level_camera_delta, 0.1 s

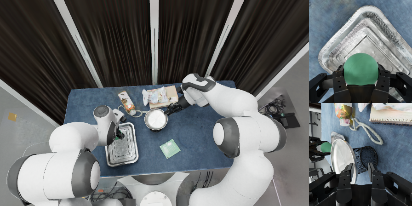R 70 1059 470, -72 65 -26, 60 76 24, 30. L -242 1105 349, 2 100 -2, 84 -2 -54, 50. Camera 1171, -1 89 45, 100 1 0

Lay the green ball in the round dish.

R510479488497503498501 L503450498502492502460
